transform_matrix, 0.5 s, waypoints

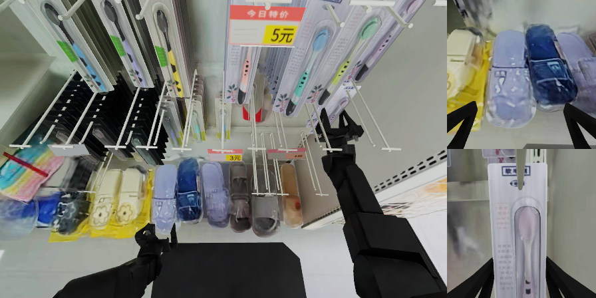R 631 -323 579, 94 0 34, 0 -100 0, 55. L 353 266 222, 85 0 -53, 0 -100 0, 99. Base. Camera 220 24 1056, 50 -1 -86, -1 -100 0
right matrix: -0.336 0.003 0.942 0.631 -0.001 -1.000 0.003 -0.323 0.942 0.000 0.336 0.579; gripper: 0.055
left matrix: 0.529 0.004 0.849 0.353 0.002 -1.000 0.004 0.266 0.849 -0.001 -0.529 0.222; gripper: 0.099
base: 0.000 0.000 0.000

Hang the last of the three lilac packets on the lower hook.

right matrix: -0.336 0.003 0.942 0.642 -0.001 -1.000 0.003 -0.323 0.942 0.000 0.336 0.579; gripper: 0.044
left matrix: 0.529 0.005 0.849 0.353 0.002 -1.000 0.005 0.266 0.849 -0.001 -0.529 0.222
